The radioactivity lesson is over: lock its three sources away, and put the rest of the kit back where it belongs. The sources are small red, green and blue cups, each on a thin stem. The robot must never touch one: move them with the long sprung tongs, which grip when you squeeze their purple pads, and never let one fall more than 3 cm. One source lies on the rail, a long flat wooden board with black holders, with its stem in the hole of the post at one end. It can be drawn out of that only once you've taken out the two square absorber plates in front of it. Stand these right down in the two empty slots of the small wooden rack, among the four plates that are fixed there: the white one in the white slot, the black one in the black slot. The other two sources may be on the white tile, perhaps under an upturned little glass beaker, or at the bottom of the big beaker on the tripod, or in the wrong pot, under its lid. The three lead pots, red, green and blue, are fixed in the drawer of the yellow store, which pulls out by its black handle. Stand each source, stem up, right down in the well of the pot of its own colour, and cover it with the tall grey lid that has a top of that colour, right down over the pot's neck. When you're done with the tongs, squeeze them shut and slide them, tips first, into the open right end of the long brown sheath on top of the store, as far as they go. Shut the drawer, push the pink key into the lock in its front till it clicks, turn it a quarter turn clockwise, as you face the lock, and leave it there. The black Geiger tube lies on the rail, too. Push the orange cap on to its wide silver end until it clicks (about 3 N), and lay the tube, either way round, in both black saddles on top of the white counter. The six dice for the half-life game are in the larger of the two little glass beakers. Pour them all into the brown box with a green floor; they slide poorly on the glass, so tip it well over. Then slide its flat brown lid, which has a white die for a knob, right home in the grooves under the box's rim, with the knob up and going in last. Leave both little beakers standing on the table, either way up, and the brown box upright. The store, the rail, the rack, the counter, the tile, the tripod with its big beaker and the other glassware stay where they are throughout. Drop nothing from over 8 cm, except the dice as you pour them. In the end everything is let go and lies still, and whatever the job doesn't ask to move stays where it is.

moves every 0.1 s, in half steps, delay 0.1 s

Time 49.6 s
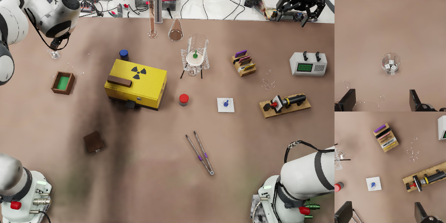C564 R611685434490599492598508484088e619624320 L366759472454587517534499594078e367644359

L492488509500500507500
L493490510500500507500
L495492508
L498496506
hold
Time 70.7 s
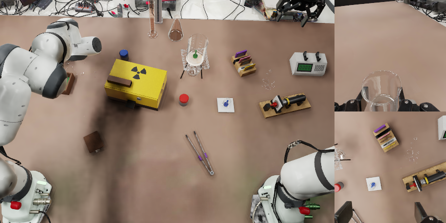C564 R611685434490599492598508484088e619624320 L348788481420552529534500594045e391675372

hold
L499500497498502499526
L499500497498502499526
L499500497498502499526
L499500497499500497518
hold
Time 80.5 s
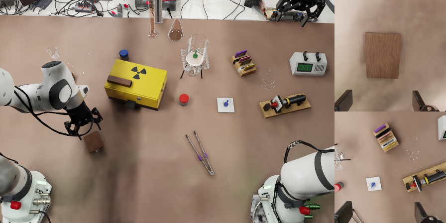C564 R611685434490599492598508484088e619624320 L418771357522590462586501552085e362623313

L486496489
L489496488
L491496492
L496496495
hold
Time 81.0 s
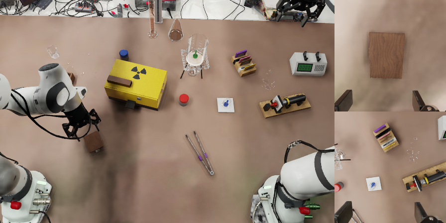C564 R611685434490599492598508484088e619624320 L416771355522591464586500552085e361623310

hold
L502502504
L502504504
L502504504
L502504504
L502504504
L502504504
L503504502
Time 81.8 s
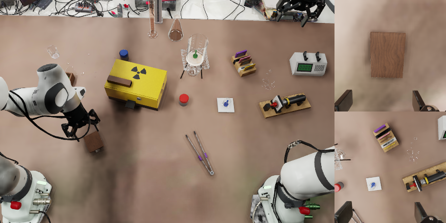C564 R611685434490599492598508484088e619624320 L416770355522591465585499552085e360622309

L503504502
L503504502
L503502502
hold
hold
hold
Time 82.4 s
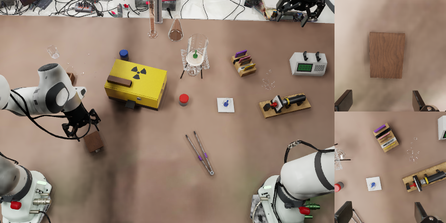C564 R611685434490599492598508484088e619624320 L417771355522591464585500552085e361623310

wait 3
L500528496498504499500
L502558494498506499500
L503576492498508499500
L507586485498508499500
L509582482496508500500
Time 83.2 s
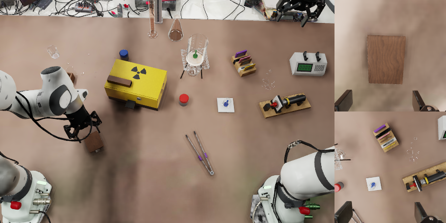C564 R611685434490599492598508484088e619624320 L417776355521591464586500551085e364623315

L515570484498506499500
L517558485499506497500
L517540489
L514530490
L513522492
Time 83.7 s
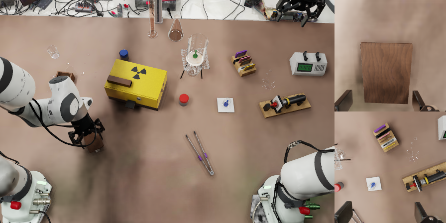C564 R611685434490599492598508484088e619624320 L418788352520591463587502550085e372627327

L511520490
L512518489
L510520488
L510520488
L509518489
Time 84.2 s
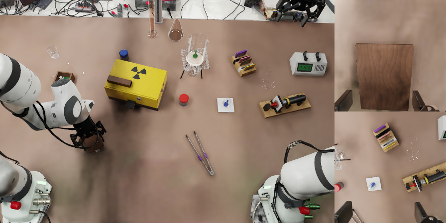C564 R611685434490599492598508484088e619624320 L418792351520591463587501550085e374629331

L508512491
L509508494
L508504495
L508502495
L508500495
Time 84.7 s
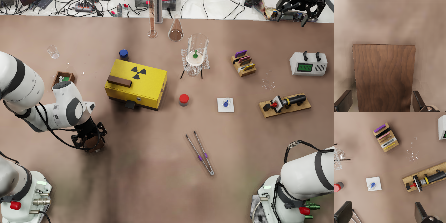C564 R611685434490599492598508484088e619624320 L419793350520591462587502550085e375630333

L506500494
L505500496
hold
hold
L494502501
